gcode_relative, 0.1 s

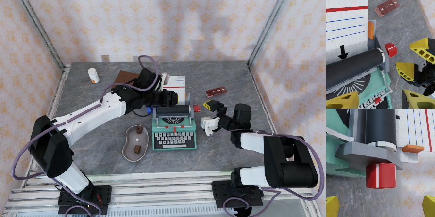R 316 -206 115, 69 64 -34, 44 0 90, 74. L 309 -44 229, 40 -64 -66, -37 -77 52, 34. Camera -161 14 866, 56 -3 -83, -4 -100 1

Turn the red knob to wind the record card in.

T1 G91 G1 X0.0 Y0.0 Z0.0 A0.0 B0.0 C0.0 S74.5
T2 G91 G1 X-9.1 Y-4.1 Z-6.1 A3.3 B1.2 C1.7 S34.8
